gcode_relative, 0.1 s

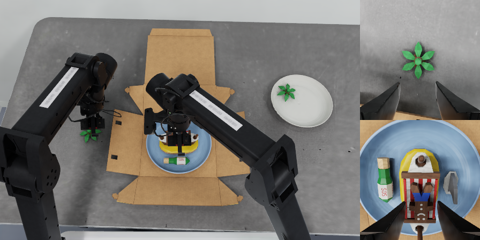R 335 -4 82, 3 0 -100, 100 3 3, 37. L 379 250 83, -5 25 -97, 98 18 0, 41. Camera -1 -2 848, 45 0 -89, 0 -100 0

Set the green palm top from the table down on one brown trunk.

T1 G91 G1 X-0.9 Y-1.2 Z9.3 A-0.3 B0.3 C-0.1 S36.8
T2 G91 G1 X-0.2 Y3.9 Z-7.7 A0.0 B0.0 C0.0 S24.0
